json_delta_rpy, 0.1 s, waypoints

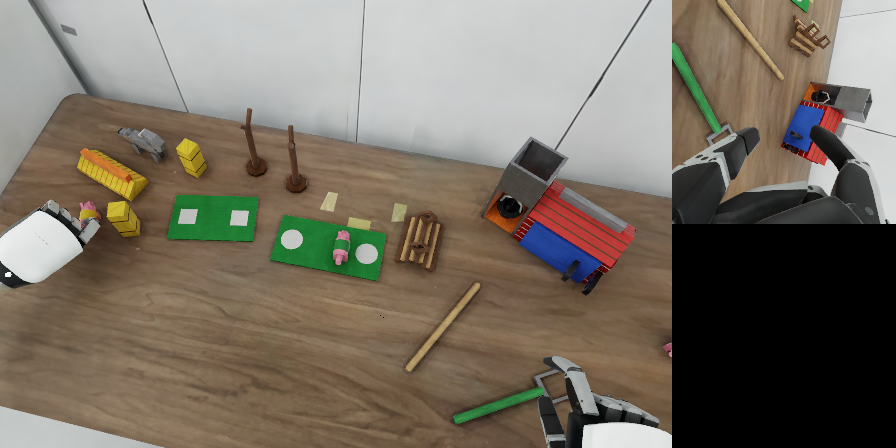R 328 -260 173, 74 19 -65, 64 14 76, 43, tips -10 123 180, -8 187 174, -12 129 110, -34 125 105, -51 127 109. L 460 469 37, 66 25 -71, 48 -86 15, 14, tips 51 139 168, 47 174 162, 41 132 105, 62 129 97, 78 128 96. Camera 169 -42 764, 46 10 -88, 22 -98 0

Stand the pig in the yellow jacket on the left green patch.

{"right": {"position": {"x": 0.0, "y": -0.2, "z": -0.4}, "rotation": {"roll": -0.3, "pitch": 0.0, "yaw": 0.5}, "grip": 0.49, "thumb": {"thumb_x": 0.0, "thumb_y": 0.2, "thumb_z": 0.0}, "index": {"index_x": 0.0, "index_y": -0.2, "index_z": 0.0}}, "left": {"position": {"x": 1.1, "y": -4.6, "z": -4.3}, "rotation": {"roll": -0.2, "pitch": 0.7, "yaw": -0.4}, "grip": 0.00, "thumb": {"thumb_x": -1.3, "thumb_y": 4.0, "thumb_z": -1.2}, "index": {"index_x": -1.1, "index_y": -3.3, "index_z": -1.1}, "middle": {"middle_x": 0.0, "middle_y": 0.0, "middle_z": -0.1}, "ring": {"ring_x": 0.0, "ring_y": 0.0, "ring_z": -0.1}, "little": {"little_x": 0.0, "little_y": 0.0, "little_z": -0.1}}}
